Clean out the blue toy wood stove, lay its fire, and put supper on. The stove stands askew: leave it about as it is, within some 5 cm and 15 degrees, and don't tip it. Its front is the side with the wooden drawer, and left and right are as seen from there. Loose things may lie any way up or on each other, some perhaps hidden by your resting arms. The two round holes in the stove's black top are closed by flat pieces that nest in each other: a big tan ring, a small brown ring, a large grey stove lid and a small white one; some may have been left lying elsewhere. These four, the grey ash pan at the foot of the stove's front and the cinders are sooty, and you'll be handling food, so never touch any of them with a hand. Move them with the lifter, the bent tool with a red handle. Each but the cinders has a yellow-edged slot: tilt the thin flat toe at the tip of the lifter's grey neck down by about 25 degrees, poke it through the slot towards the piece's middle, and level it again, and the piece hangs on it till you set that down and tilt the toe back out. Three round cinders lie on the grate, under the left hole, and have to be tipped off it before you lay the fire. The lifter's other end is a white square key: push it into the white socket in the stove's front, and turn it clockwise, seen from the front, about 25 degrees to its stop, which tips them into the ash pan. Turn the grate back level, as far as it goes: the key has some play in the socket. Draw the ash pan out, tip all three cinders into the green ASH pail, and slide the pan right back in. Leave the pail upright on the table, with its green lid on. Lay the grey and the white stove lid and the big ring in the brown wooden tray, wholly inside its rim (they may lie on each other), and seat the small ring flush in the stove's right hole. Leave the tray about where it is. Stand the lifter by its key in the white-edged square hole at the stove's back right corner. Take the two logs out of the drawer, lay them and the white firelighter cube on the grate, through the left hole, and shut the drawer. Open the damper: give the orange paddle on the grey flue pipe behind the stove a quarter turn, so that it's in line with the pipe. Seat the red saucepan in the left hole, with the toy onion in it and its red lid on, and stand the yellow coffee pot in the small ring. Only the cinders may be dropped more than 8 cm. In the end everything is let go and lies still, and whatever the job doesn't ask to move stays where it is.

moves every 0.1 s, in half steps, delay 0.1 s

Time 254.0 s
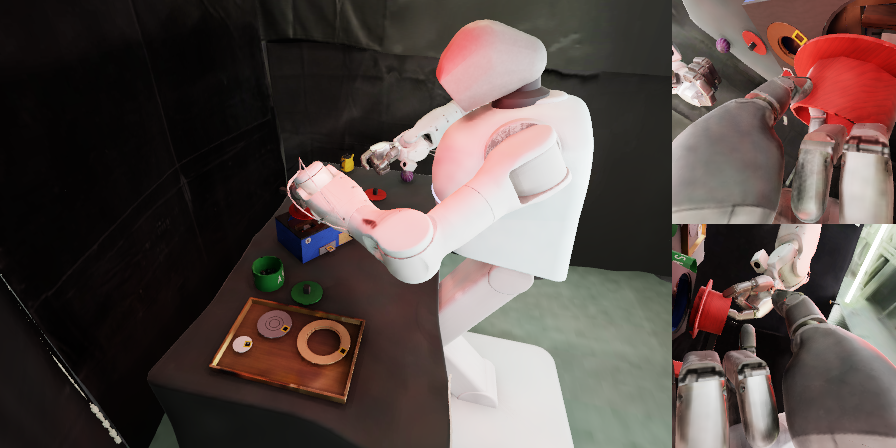C535 R533642531474511404590467472034e634598592 L489654497533584543412510547001e537615392

L496500499e500500500
hold
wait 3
L500510500502498501500
L500518500
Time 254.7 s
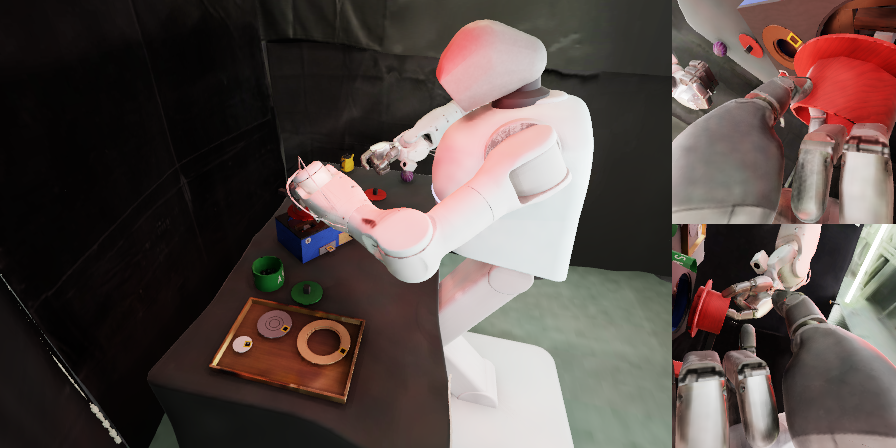C535 R533642531474511404590467472034e634598592 L488655496532585543412509547001e537615392

L501514498
L501512498499498502500
L500516500
L500514500500498500500
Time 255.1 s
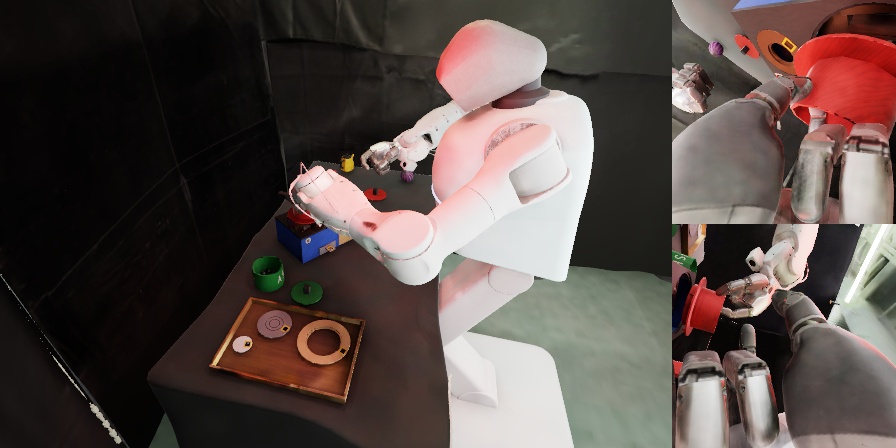C535 R533642531474511404590467472034e634598592 L488658496530585543411509546001e538616392

L500512500
L501514498502498501500
L502514501
L500510500
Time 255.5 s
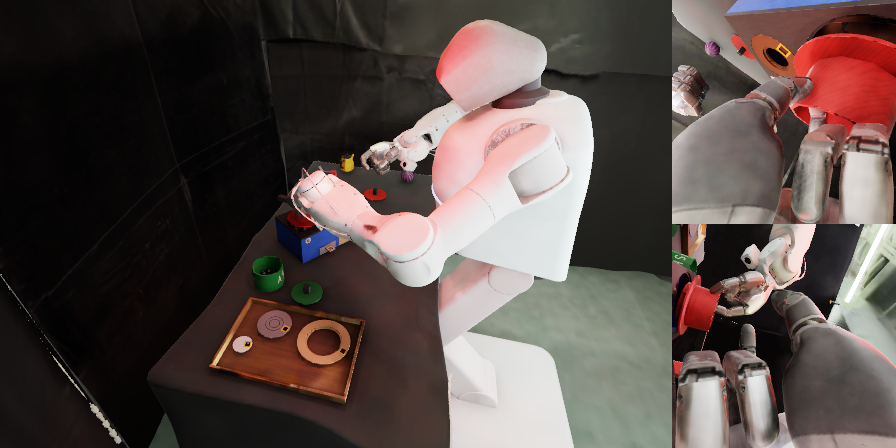C535 R533642531474511404590467472034e634598592 L488661496530585544411508544001e538617392

L500506500
L500508500
L500508500
L502508501
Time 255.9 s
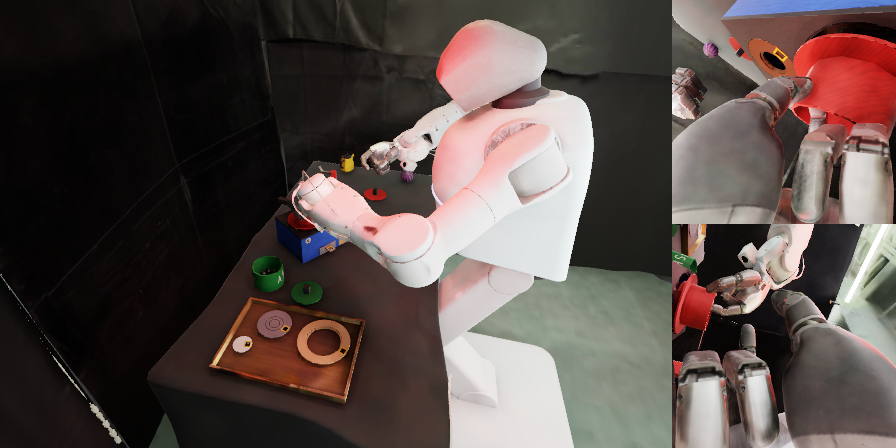C535 R533642531474511404590467472034e634598592 L488662496530585544411508544001e538618392

L500506500
L498502501
L495500503
L495500503
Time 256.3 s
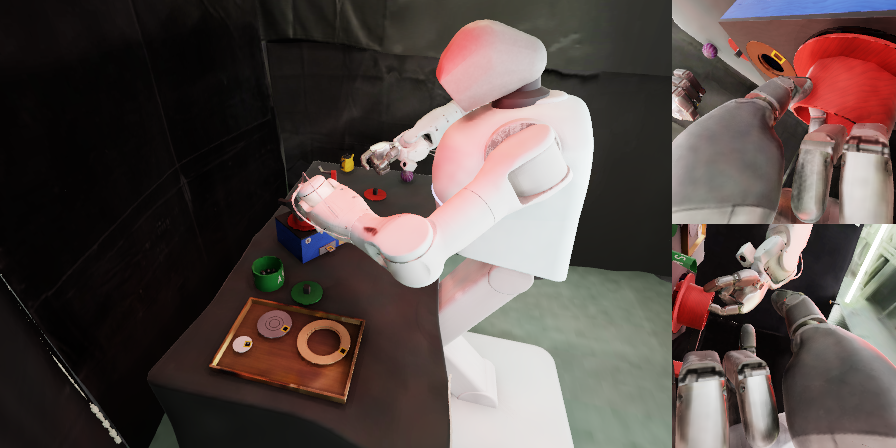C535 R533642531474511404590467472034e634598592 L488663496530585544411508544001e538618392

L496500501
L496500501
L498502501501498504500
L500504500502498507500
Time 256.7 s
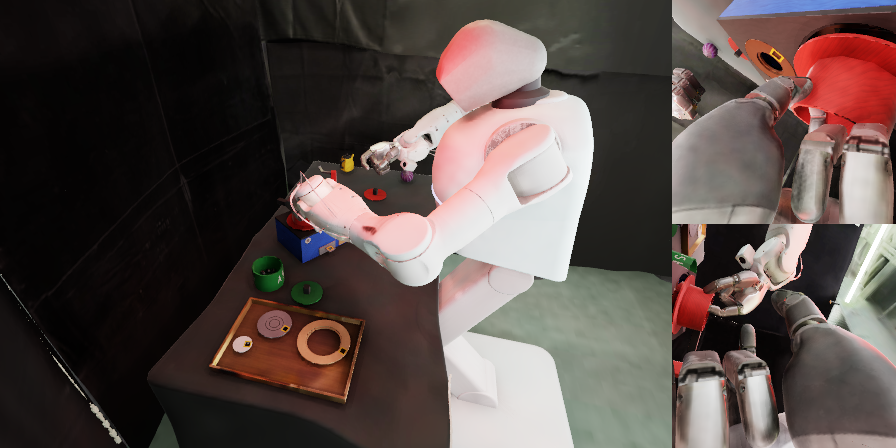C535 R533642531474511404590467472034e634598592 L487663496530585544411508545001e538618393

L501506498
L501506498501500504500
L501506498503500505500
L501506498503500505500
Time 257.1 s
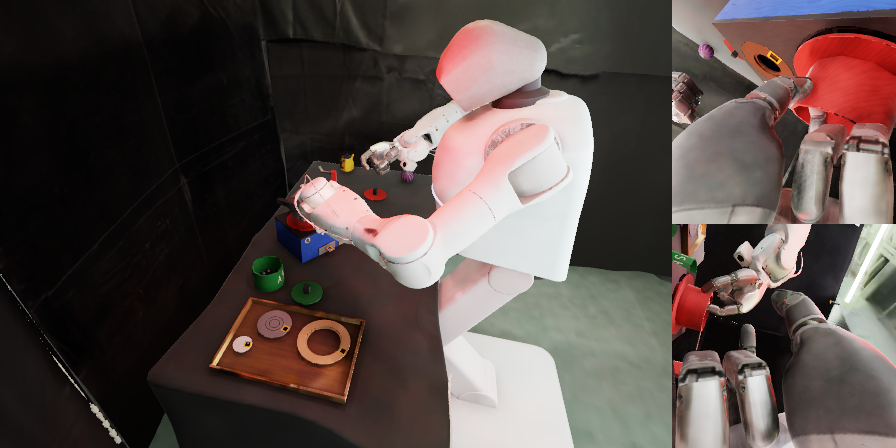C535 R533642531474511404590467472034e634598592 L487664496526585545410504544001e539619392

L502506499
L502506499501500504500
L501504498
hold
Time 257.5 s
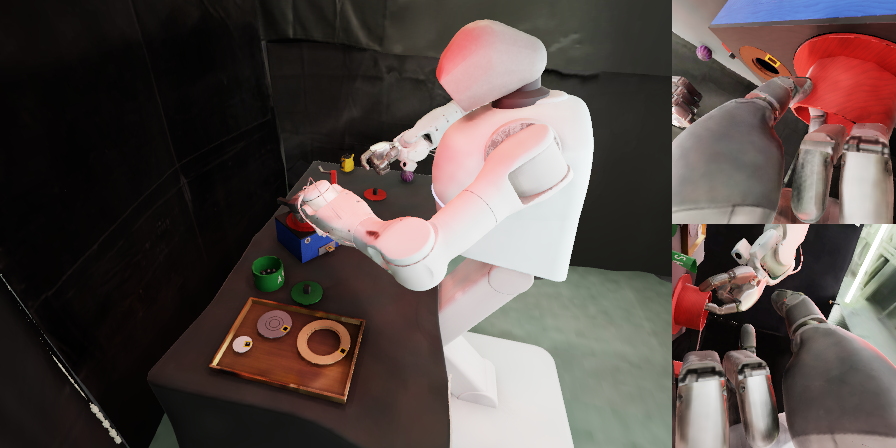C535 R533642531474511404590467472034e634598592 L488665496524585546410501544001e540619391

hold
hold
L500502500500500500521
L500500500500500500521
L500500500500500500512
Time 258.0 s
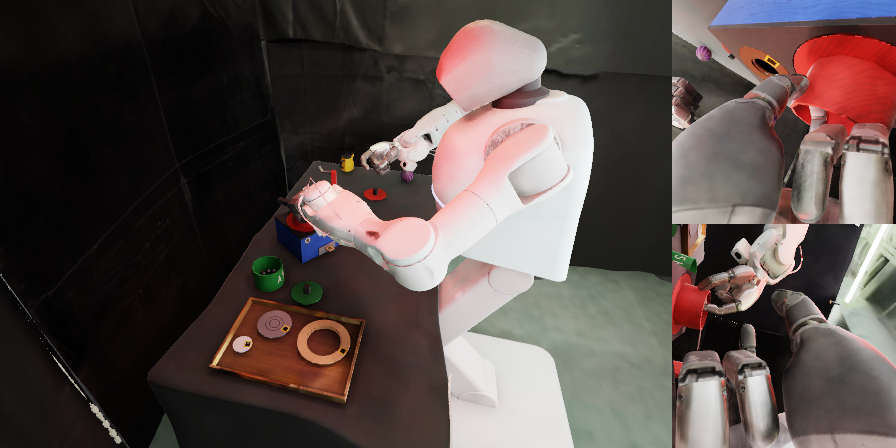C535 R533642531474511404590467472034e634598592 L488665496523585546410501544012e540619391

hold
hold
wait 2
L499492498
L497486495
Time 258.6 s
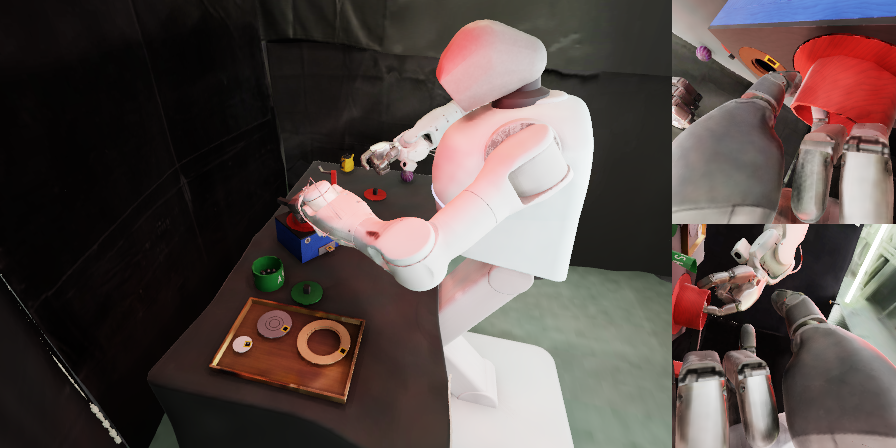C535 R533642531474511404590467472034e634598592 L488665496523585546410501544018e540619391

L497482495
L497482495
L495480494500500500516
L496478493500500500516
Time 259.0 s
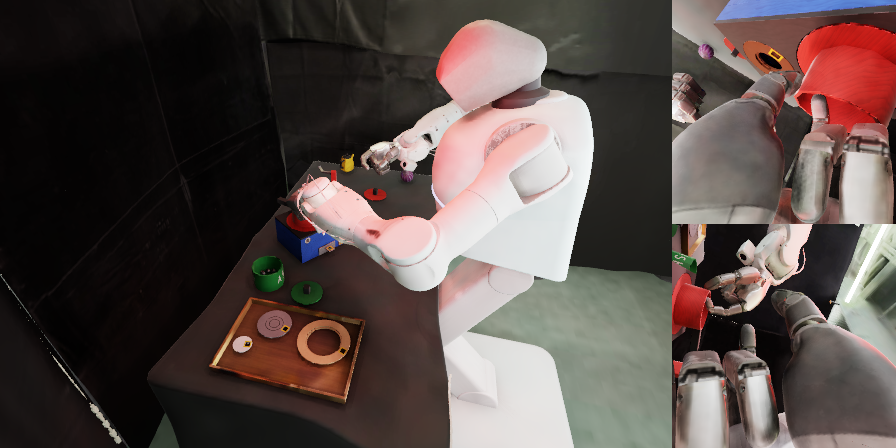C535 R533642531474511404590467472034e634598592 L487662495524585546410501545022e540618390

L496476493500500500508
L494476492
L497486497
hold
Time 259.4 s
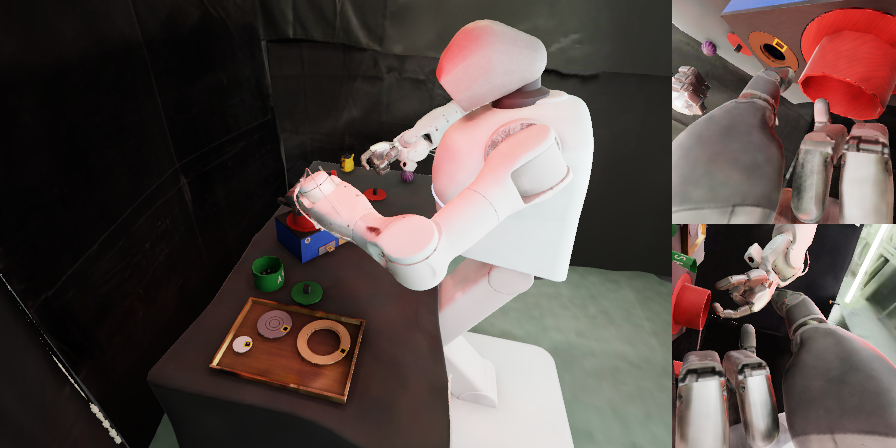C535 R533642531474511404590467472034e634598592 L486657493524586546411501545034e539616388

hold
hold
L489488474498496499500e505492483
L471466424496492501500e515474452
L467462415495490503500e518470449
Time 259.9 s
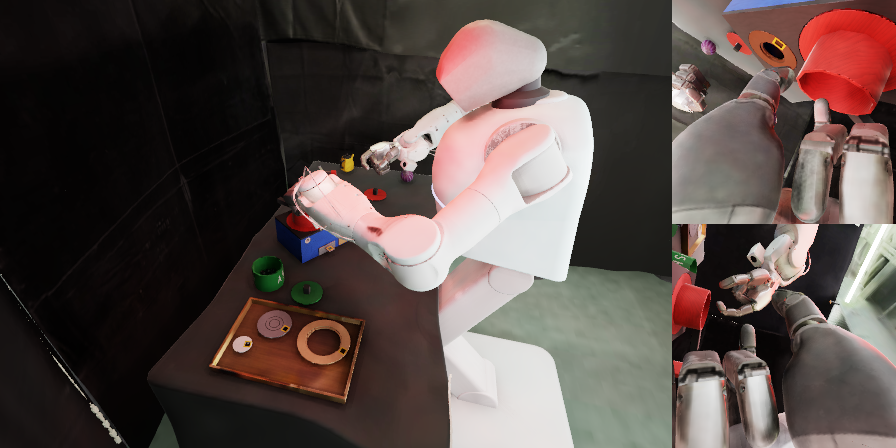C535 R533642531474511404590467472034e634598592 L485655489523586546410501543034e540615386

L484480457497494503500e510484474
L498498493
hold
hold
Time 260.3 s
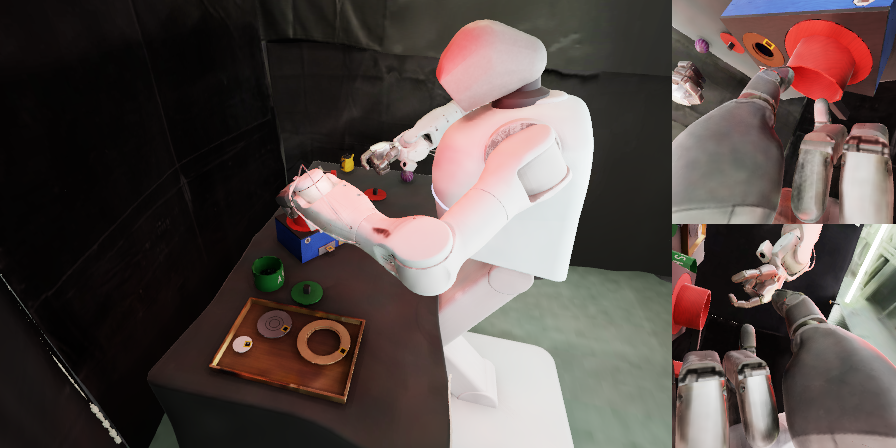C535 R533642531474511404590467472034e634598592 L482651481520587545408501540034e543612380

hold
L494522477498496501500e509504490
L484576422489484503500e531510466
L484628359477472506500e553510443
L497644325469470507500e564504434
L511620334469476507500e559496443
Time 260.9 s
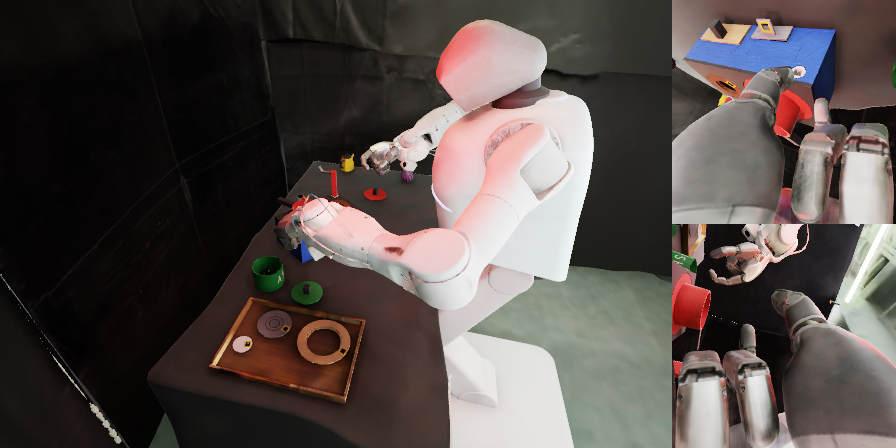C535 R533642531474511404590467472034e634598592 L479670459511593536403501526034e549613373

L513574389479486506500e538492464
L507528456493496502500e515496486
L502504492
hold
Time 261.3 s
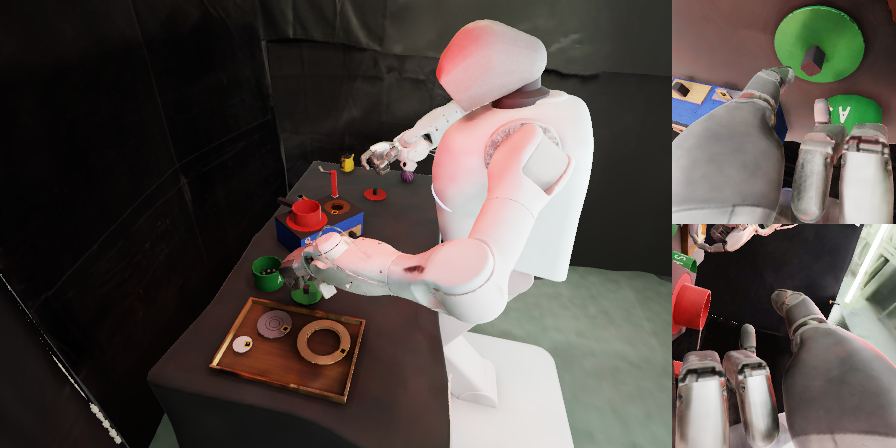C535 R533642531474511404590467472034e634598592 L481684440505597525402500517034e557612366

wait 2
L500510500500498500507
L499520502500498500507
L501522504
L501522504
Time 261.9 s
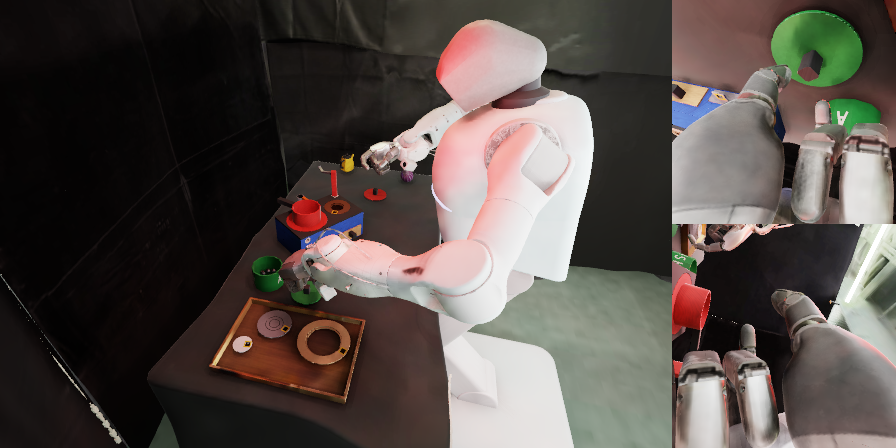C535 R533642531474511404590467472034e634598592 L481686441504597525401500516040e557613366

L501522504500498500500
L503520505
L501512502
L500510500
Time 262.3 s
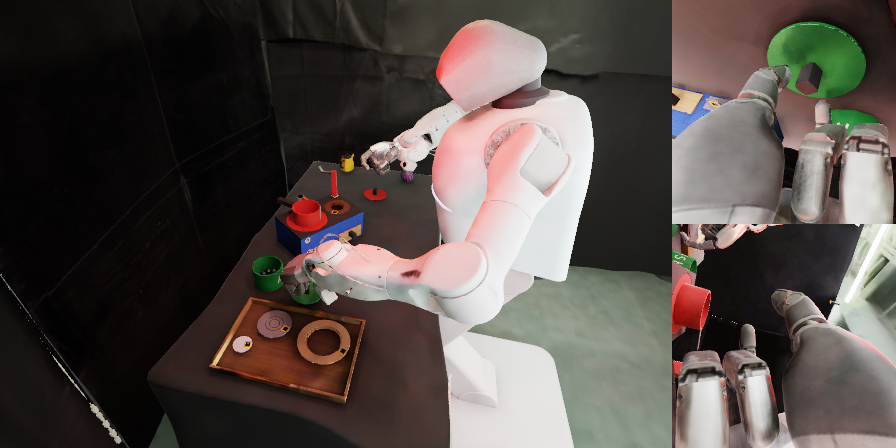C535 R533642531474511404590467472034e634598592 L481690441504597525401500516040e556616368

L499512502
L501514504
L501514502
L502508501500500500460
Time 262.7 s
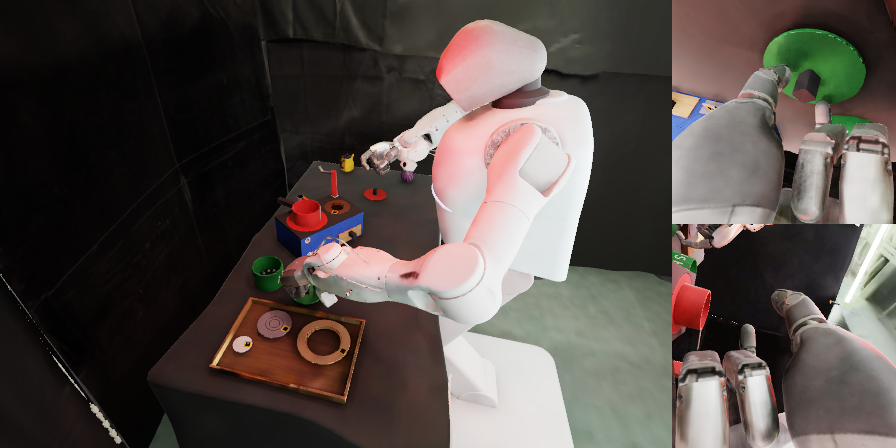C535 R533642531474511404590467472034e634598592 L481693442504597525401500515040e556617369

L502502501500500500460
L502500501500500500490
L500502500500500500490
L500502500500500500490
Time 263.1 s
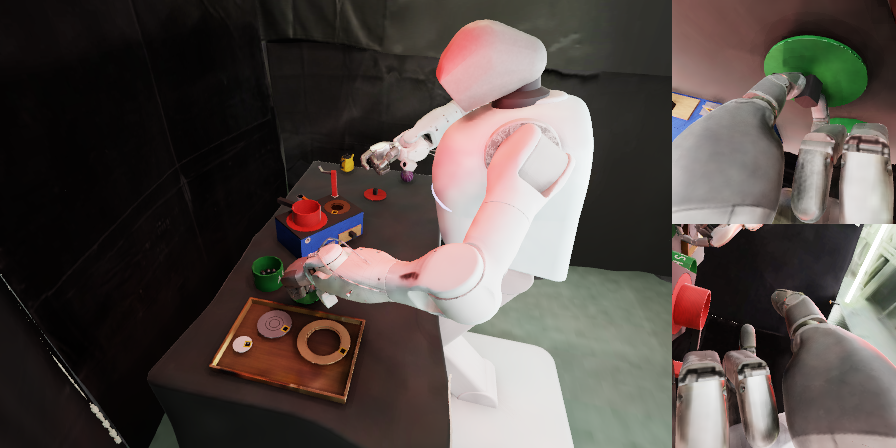C535 R533642531474511404590467472034e634598592 L481693442504597526401500516013e556617369

L500490500
L500480500
L498476499
L498478499
L498476499
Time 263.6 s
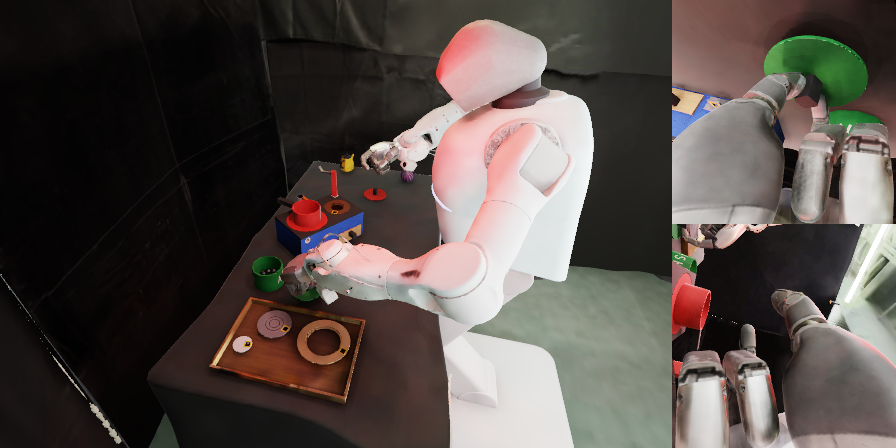C535 R533642531474511404590467472034e634598592 L481690442504597525401500516013e556616368

L500476500
L499486498
L499496498
hold
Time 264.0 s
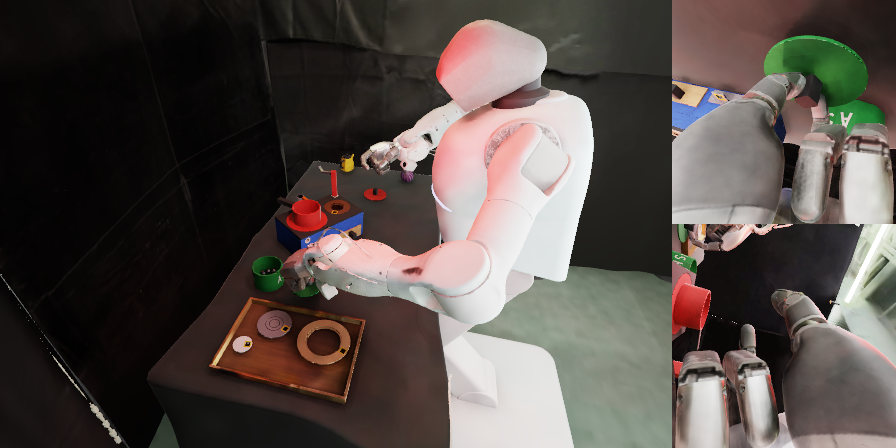C535 R533642531474511404590467472034e634598592 L481686442504597525401500516013e556614367

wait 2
L480468504500496500490e495498503
L446408506501492502490e486490506
L443396508503492503490e486488506
L474448503e493494504
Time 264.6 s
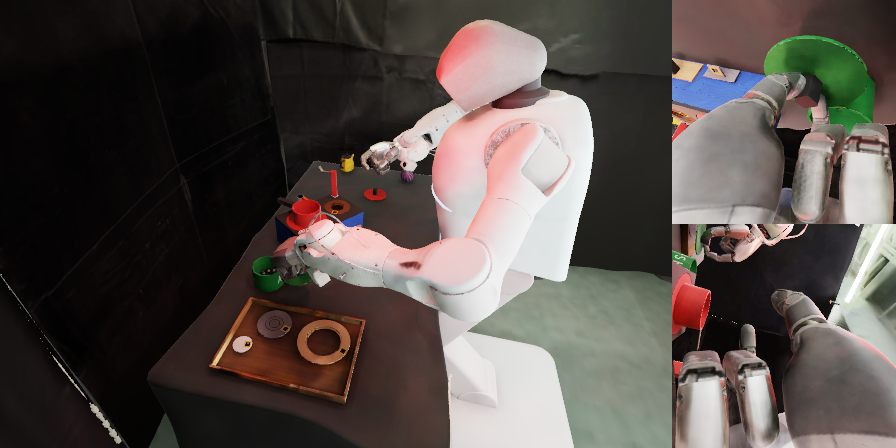C535 R533642531474511404590467472034e634598592 L474674442503597526401499512013e555613367

L496492501
hold
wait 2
L488504507e493506510
L454508520499494502490e473520534
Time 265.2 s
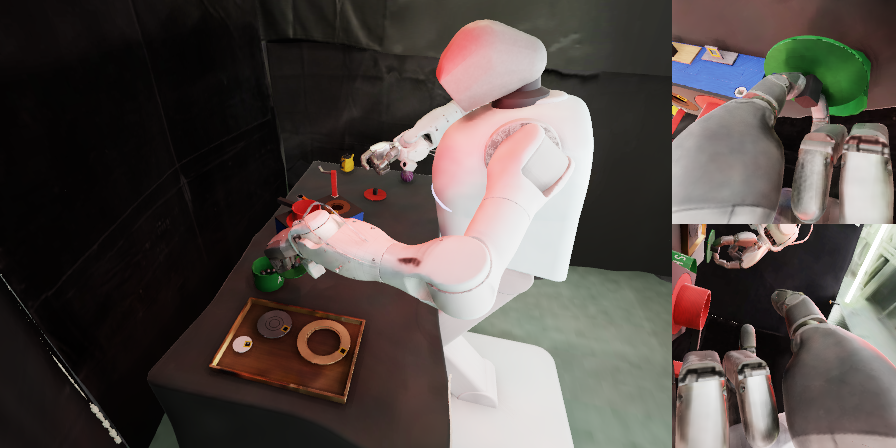C535 R533642531474511404590467472034e634598592 L472671443502596527401499511013e553613369

L425510540501488504490e456530562
L417510554501486502490e447528578
L429506556501490502490e451518577
L456500543499494502490e469510553
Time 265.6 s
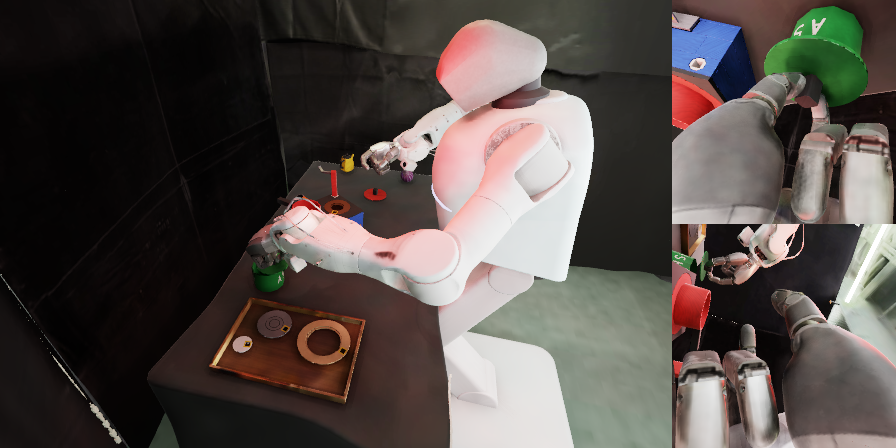C535 R533642531474511404590467472034e634598592 L456673451498596527400497502013e545617380

L483498520e487504521
L497500503
hold
hold
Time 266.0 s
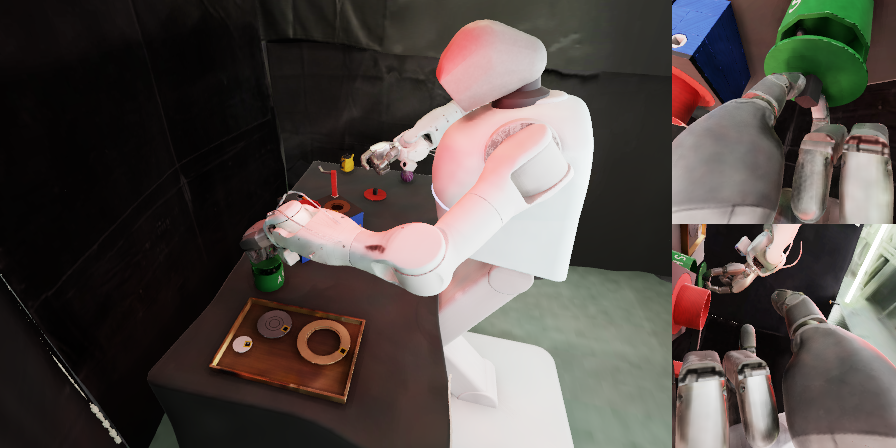C535 R533642531474511404590467472034e634598592 L452673455497596526400497500013e542619386

hold
L500504500
L500508500
L500510500
L502510501
L502508501
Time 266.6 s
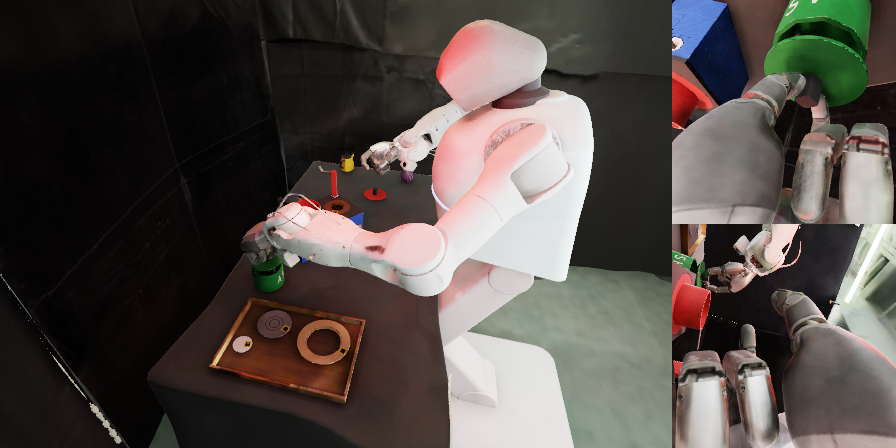C535 R533642531474511404590467472034e634598592 L452674454497596526400497500013e542619386

L500506500
L499506502
L501508502
L502508501499500502490
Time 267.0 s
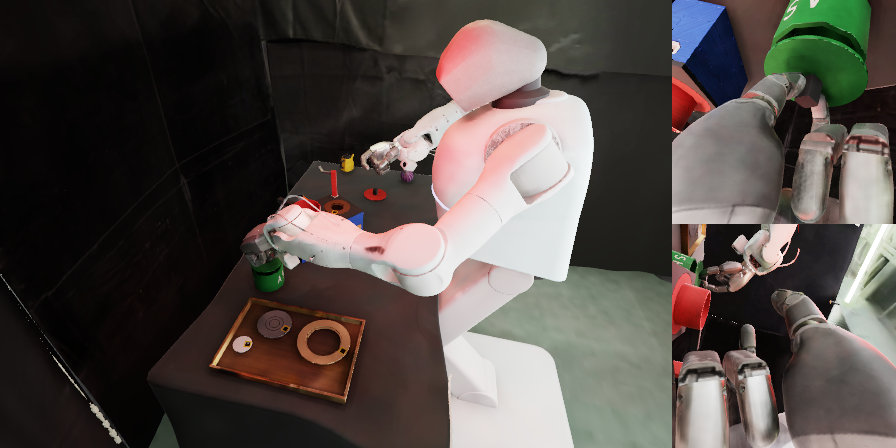C535 R533642531474511404590467472034e634598592 L452676454497596526400497500013e542619387

L500508500
L500508500
L502508501
L502508501
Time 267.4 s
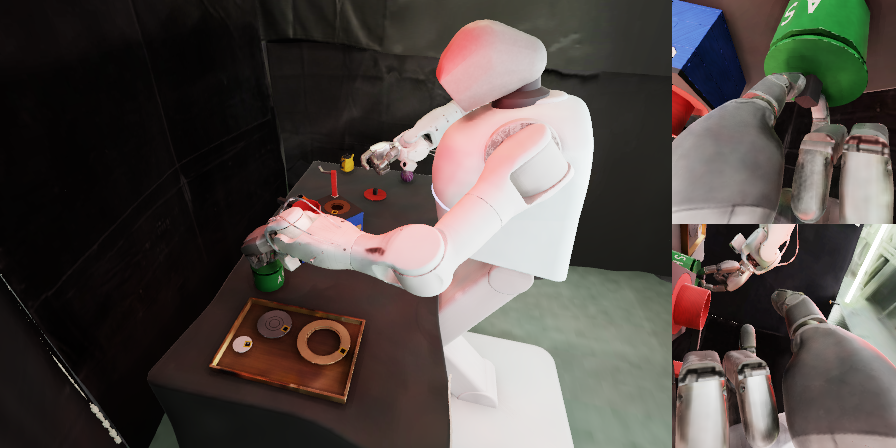C535 R533642531474511404590467472034e634598592 L452677454496597526400496500013e542620387

L499504502
L499504502
L502506501
L502504501
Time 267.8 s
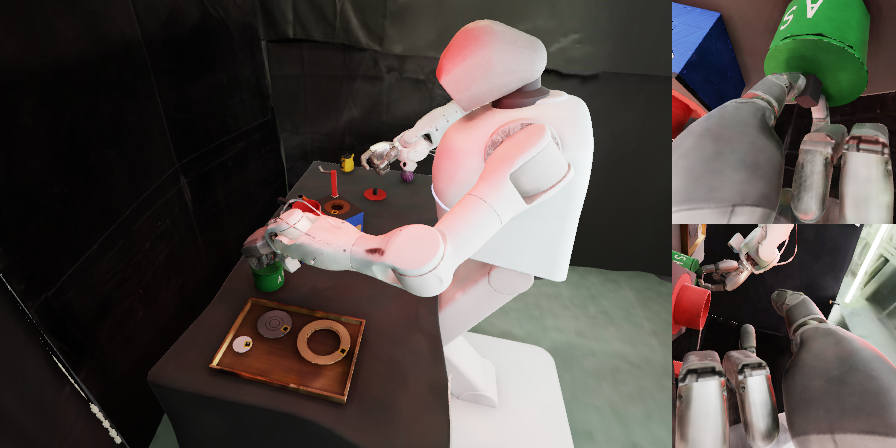C535 R533642531474511404590467472034e634598592 L452679454496597526400496500013e542620387

hold
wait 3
L499500502500500500519
L500500500500500500519
L500500500498500499511
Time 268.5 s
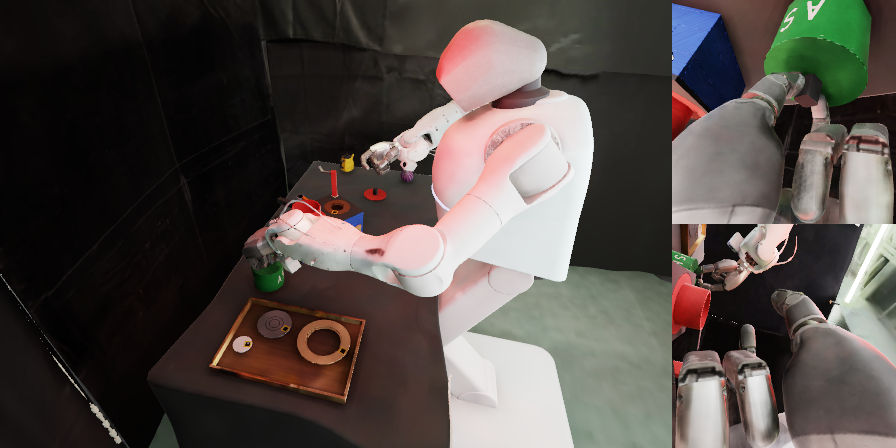C535 R533642531474511404590467472034e634598592 L453679455496597526400496500015e542620387

hold
hold
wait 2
L499492498
L499486496
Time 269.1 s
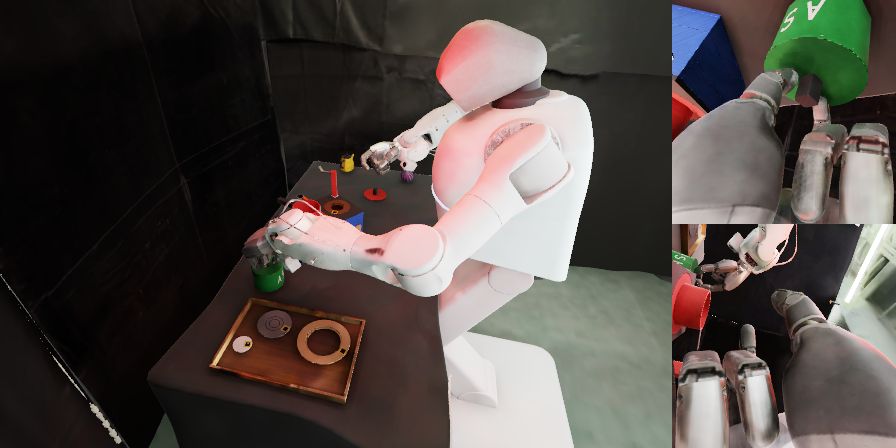C535 R533642531474511404590467472034e634598592 L453679455496597525400496500026e542620387

L499482496
L501482498
L501480496
L501478496
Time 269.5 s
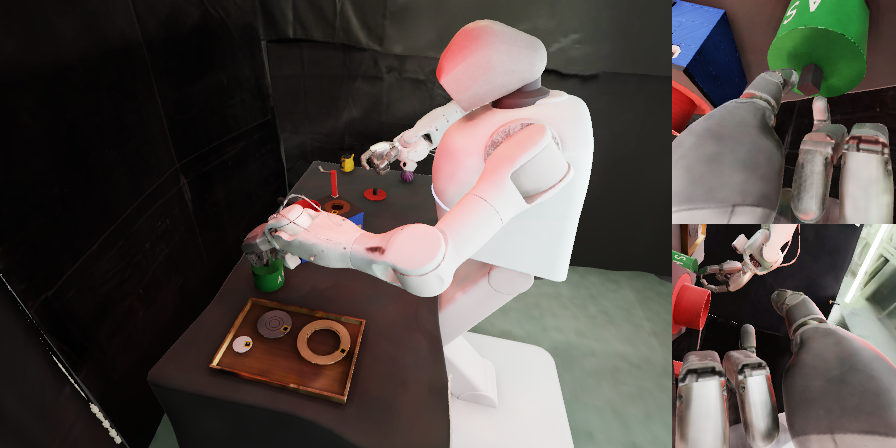C535 R533642531474511404590467472034e634598592 L453675454496597525400496500026e542619386

L499476496
L499476496
L501486498
L501496498
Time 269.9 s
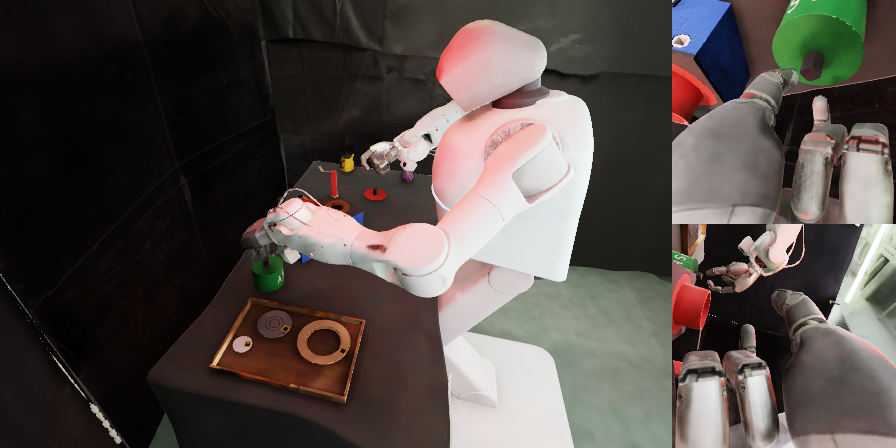C535 R533642531474511404590467472034e634598592 L453671453496597525400496500026e542618385

hold
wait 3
R502520520507506496500e508496500
R515566574531520487500e534486498
R542614644556538475500e565472493
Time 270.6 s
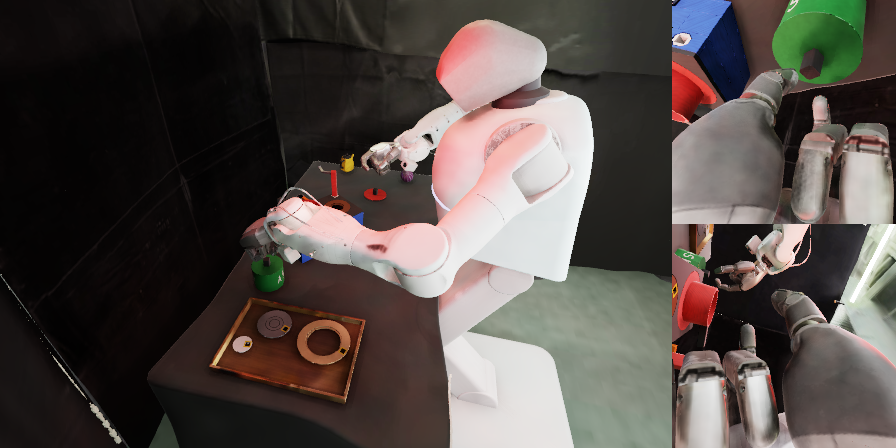C535 R534646536470518406588467466034e636596592 L453670453496597525400496500026e542617384

R579636706568554469500e586464485
R621628742574562464500e597460475
R656602744572562463500e598460465
R664560715563558471500e588468460
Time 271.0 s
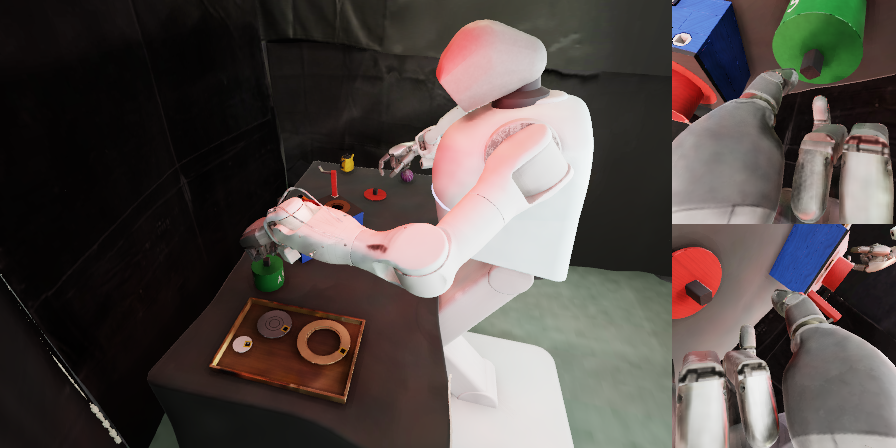C535 R555674581451569447556479420034e654589588 L453670453496597525400496500026e542617384

R648530658546546479500e568474462
R596510590527528487500e541484475
R536502532510510495500e516494490
R505500504
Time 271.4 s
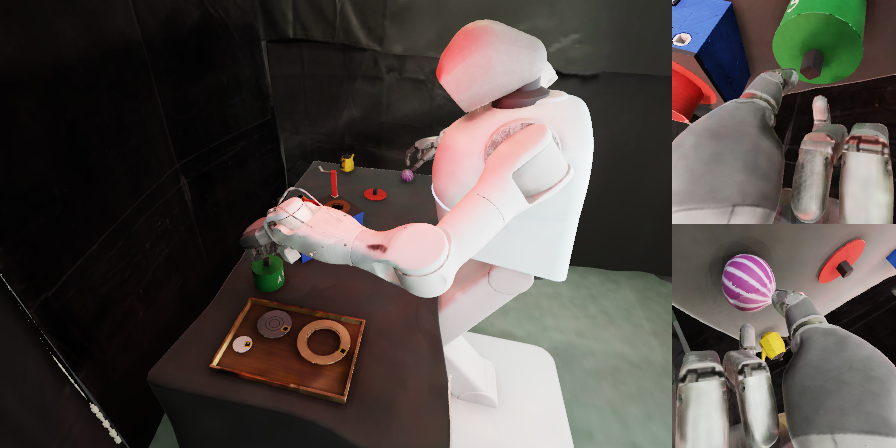C535 R580680610452586485530500405034e667584582 L453670453496597525400496500026e542617384

hold
hold
hold
R500506500500500500540
R498512499500500500540
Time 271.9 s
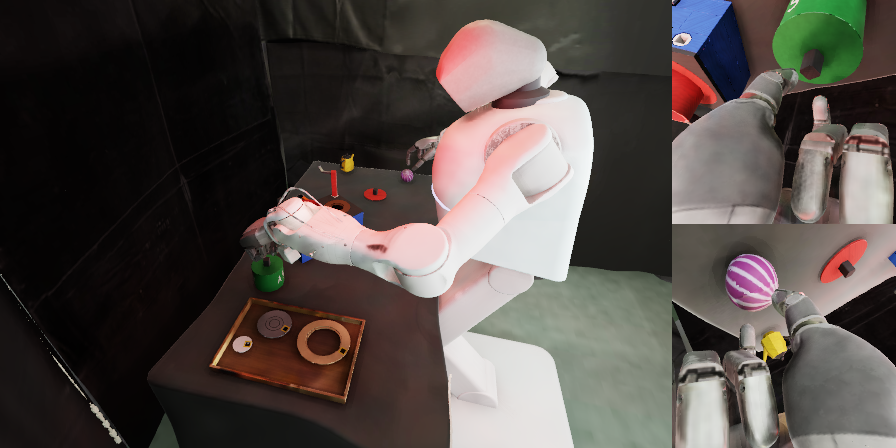C535 R581680610452587485529500404045e667584582 L453670453496597525400496500026e542617384

R494512498500500500518
R494512498
R496512499
R497512497
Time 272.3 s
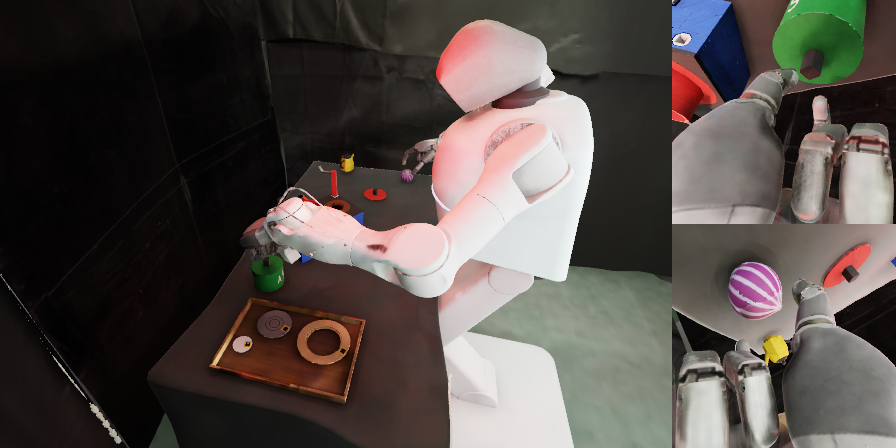C535 R580683610453587485529500404073e664585583 L453670453496597525400496500026e542617384

R495512496
R494512498
R494512498
R495512496
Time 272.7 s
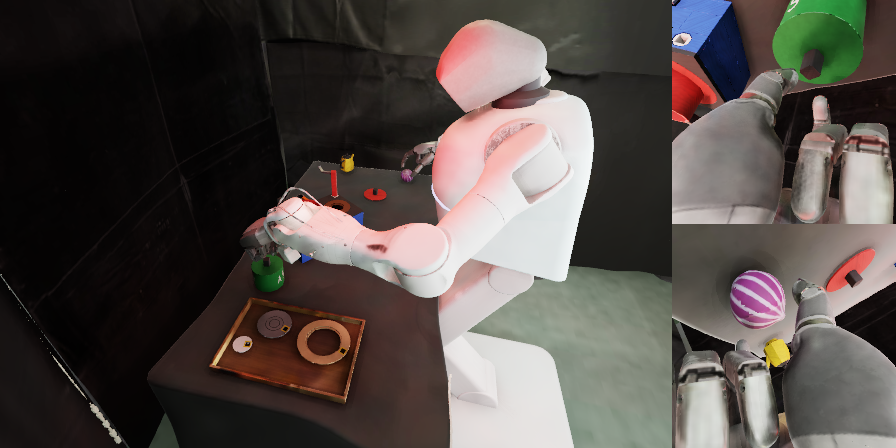C535 R579686609453587485529500404073e662587584 L453670453496597525400496500026e542617384

R497510497
R496508499
R496508499
R496508499
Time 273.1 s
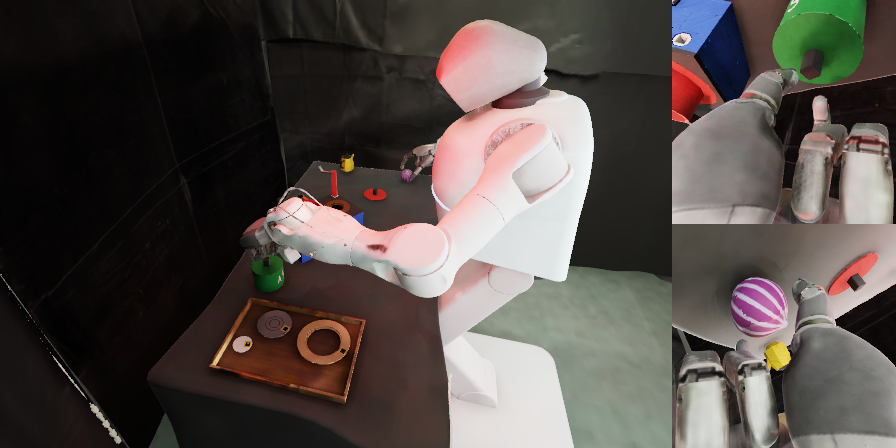C535 R578688609453587485529500404073e660588585 L453670453496597525400496500026e542617384

R496508499
R496508499
R498506499500500500460
R500502500500500500460
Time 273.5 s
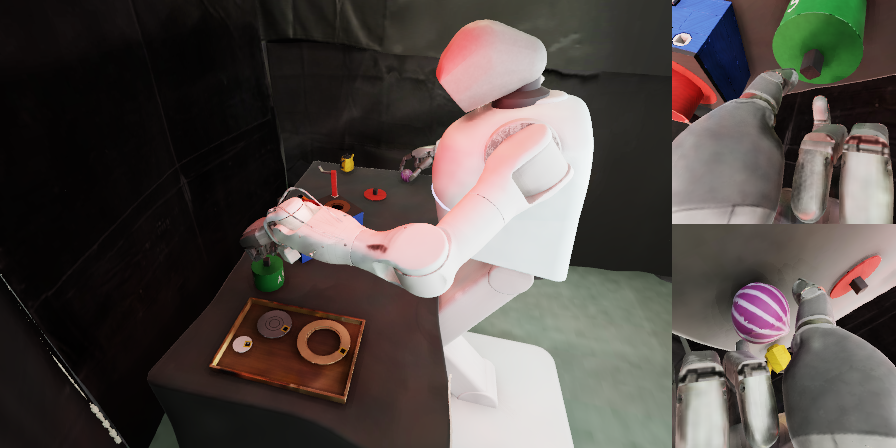C535 R578690609453587485529500404062e658588586 L453670453496597525400496500026e542617384

R500500500500500500460
R500500500499500502460
R500500500499500502460
R500500500500500500460
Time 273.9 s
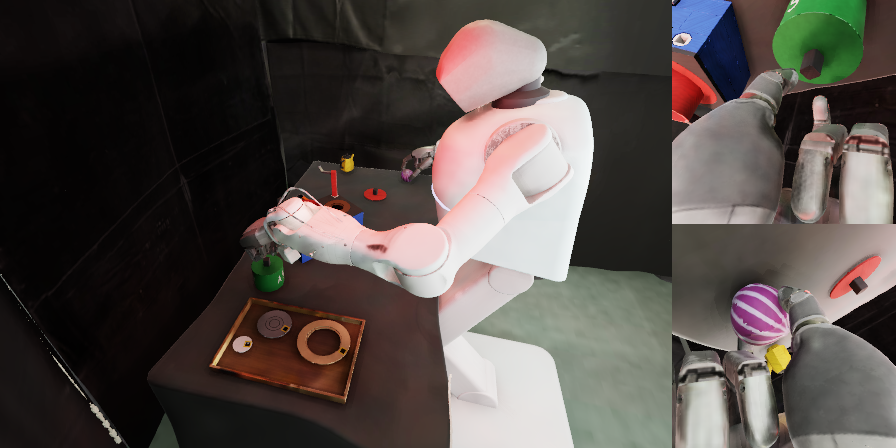C535 R578690609452587485529500404048e658588586 L453670453496597525400496500026e542617384

R498490499
R500480500
R501476502
R500478500
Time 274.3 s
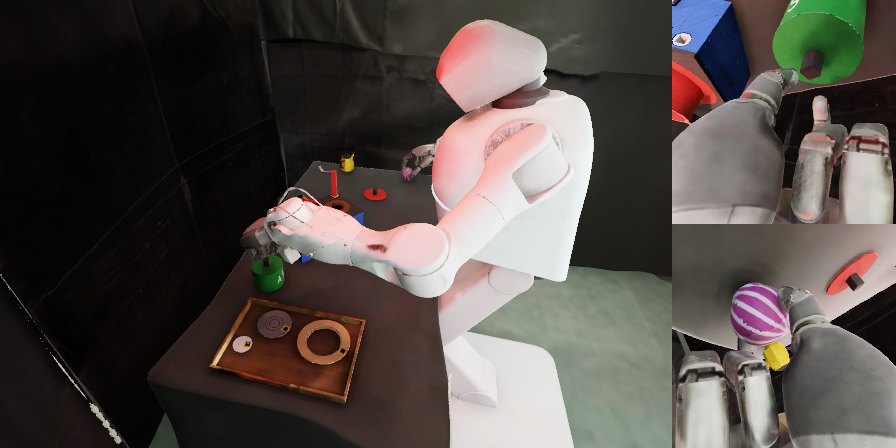C535 R578687609452587485530500404048e660587585 L453670453496597525400496500026e542617384

R500478500
R499476502
R499486502
hold
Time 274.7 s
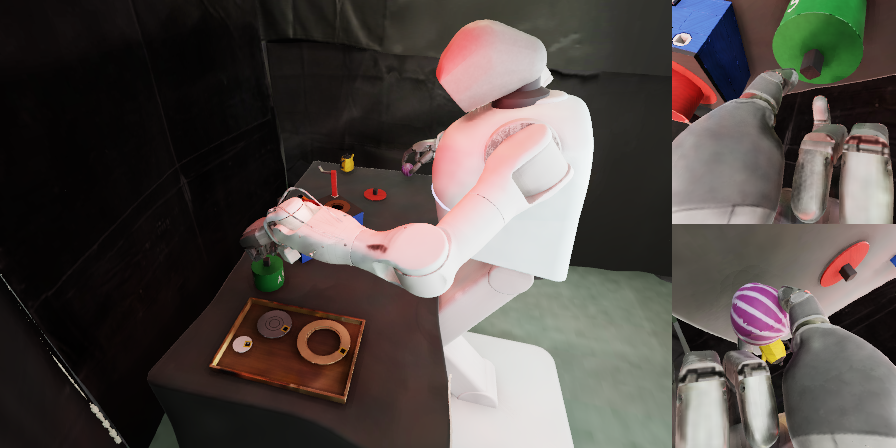C535 R578682609452587485530500404048e664586583 L453670453496597525400496500026e542617384

hold
hold
R476494490499496502490e490504505
R410476466497482510490e465516519
R331448430496466520490e431528533
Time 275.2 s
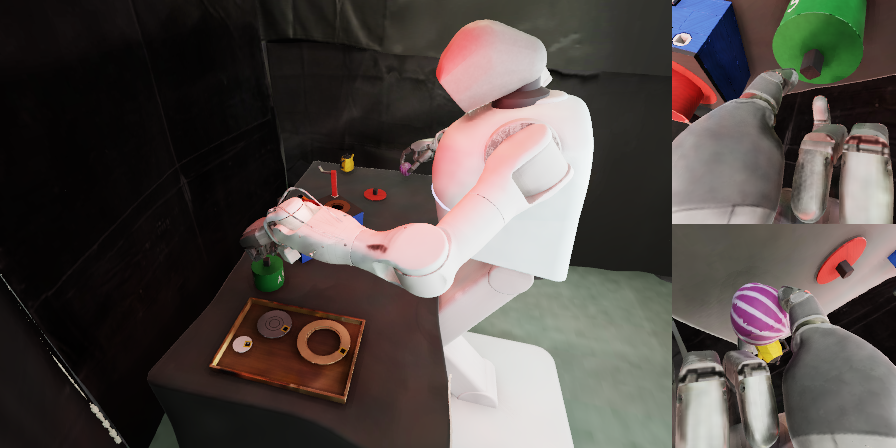C535 R572681607451586483533500406048e661587585 L453670453496597525400496500026e542617384

R279414389496456526490e402534539
R264382348495448530490e381532535
R280360316495444530490e369526525
R313344305499446531490e369512512
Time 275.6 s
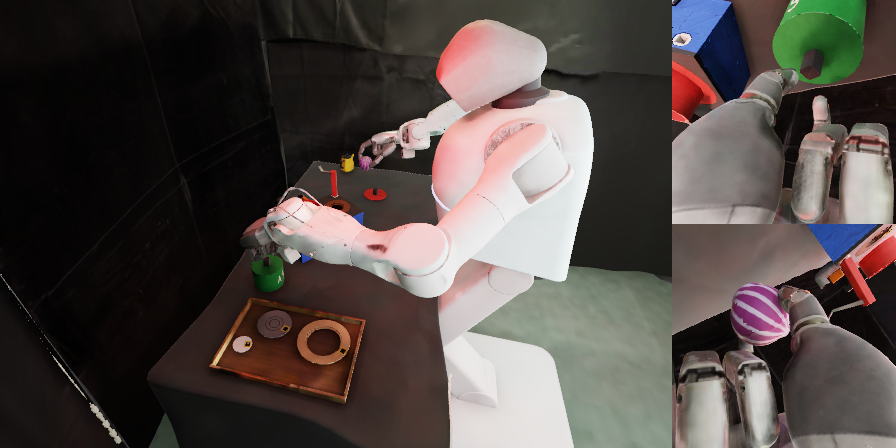C535 R526659580445574462563506422048e641593591 L453670453496597525400496500026e542617384

R360348313500452527490e382504502
R411378347500462519490e410500493
R453426406500478513490e445498494
R485474466499492504490e480498498
